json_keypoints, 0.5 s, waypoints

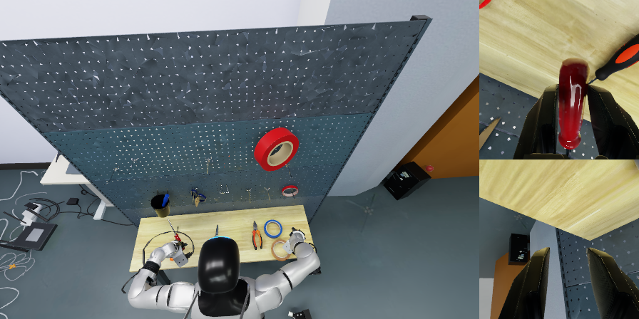R 301 -354 106, 48 -33 -81, 69 71 12, 30. L 251 249 106, 38 -3 -92, -47 86 -22, 22. Camera -91 -58 1198, 63 0 -77, -1 -100 -1
{"right": {"points": [244.0, -314.3, 204.1, 284.1, -371.4, 103.3, 318.8, -335.6, 109.3]}, "left": {"points": [205.6, 253.1, 217.3, 241.5, 267.4, 101.7, 261.3, 231.1, 111.2]}}

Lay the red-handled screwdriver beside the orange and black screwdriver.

{"right": {"points": [244.1, -314.2, 204.1, 284.2, -371.5, 103.3, 319.0, -335.5, 109.4]}, "left": {"points": [220.3, 248.3, 180.8, 238.1, 257.0, 62.0, 241.9, 237.4, 62.8]}}
